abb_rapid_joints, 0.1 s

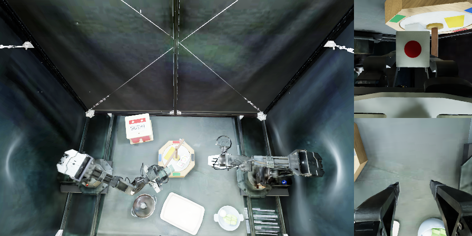R joints -6 -22 40 -10 72 92, 56 -244 152, 18 -2 -98, -7 -100 1, 46. L joints -19 8 46 -73 -51 39, 15 48 126, 50 -78 -38, 84 54 1, 35. Camera -206 -10 1247, 44 0 -90, 2 -100 1
T_ROB_R: MoveAbsJ [-6.4,-22.3,40.0,-10.4,71.8,91.7], vmax, fine, tool0;
T_ROB_R: g_MoveTo 45.8;
T_ROB_L: MoveAbsJ [-19.2,7.7,45.6,-73.1,-51.2,39.0], vmax, fine, tool0;
T_ROB_L: g_MoveTo 35.3;

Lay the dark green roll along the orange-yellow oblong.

T_ROB_R: g_MoveTo 44.9;
T_ROB_L: MoveAbsJ [-15.2,9.2,44.5,-77.3,-53.4,40.7], vmax, fine, tool0;
T_ROB_L: g_MoveTo 24.0;
